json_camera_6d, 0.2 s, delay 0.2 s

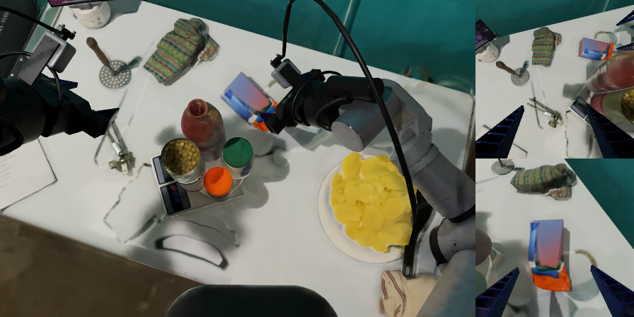R 85 -142 859, -53 -27 80, 65 -74 18, 101. L -251 -107 654, 32 -31 89, 85 51 -12, 89. Camera 910, 0 -23 -97
{"right": {"position": [0.085, -0.142, 0.859], "rotation": [-0.550, -0.614, -0.567, 0.646, -0.742, 0.177], "gripper": 0.101}, "left": {"position": [-0.251, -0.107, 0.654], "rotation": [0.423, -0.798, -0.429, 0.849, 0.515, -0.121], "gripper": 0.089}}

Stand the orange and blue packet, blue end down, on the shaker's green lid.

{"right": {"position": [0.064, -0.132, 0.879], "rotation": [-0.549, -0.604, -0.577, 0.639, -0.749, 0.175], "gripper": 0.103}, "left": {"position": [-0.288, -0.137, 0.649], "rotation": [0.373, -0.822, -0.430, 0.882, 0.458, -0.109], "gripper": 0.090}}
